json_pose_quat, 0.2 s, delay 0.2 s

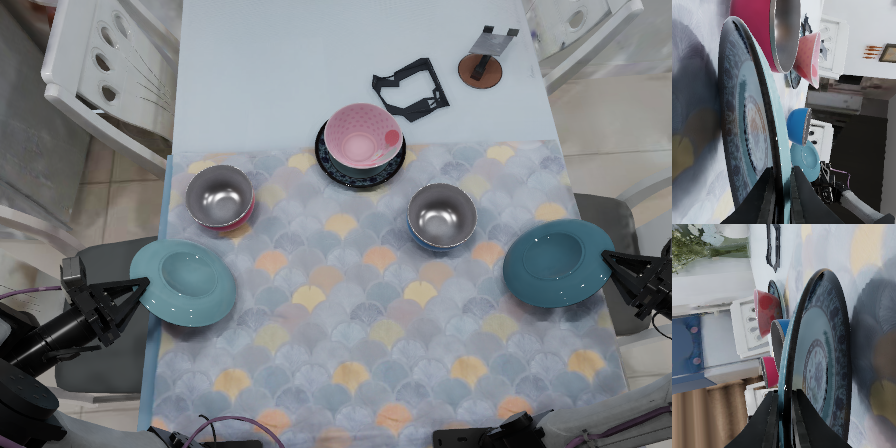R 271 -426 114, 73 62 -27, -23 -15 -96, 6. L 264 309 114, 62 -73 -28, 21 -19 96, 6. Camera 69 9 835, 37 -1 -93, -5 -100 -1
{"right": {"position": [0.271, -0.426, 0.114], "rotation": [0.551, -0.718, 0.347, -0.245], "gripper": 0.006}, "left": {"position": [0.264, 0.309, 0.114], "rotation": [0.567, 0.746, 0.288, 0.197], "gripper": 0.006}}

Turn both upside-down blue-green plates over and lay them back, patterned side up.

{"right": {"position": [0.277, -0.423, 0.143], "rotation": [0.544, -0.721, 0.343, -0.259], "gripper": 0.000}, "left": {"position": [0.271, 0.307, 0.140], "rotation": [0.563, 0.746, 0.286, 0.212], "gripper": 0.000}}
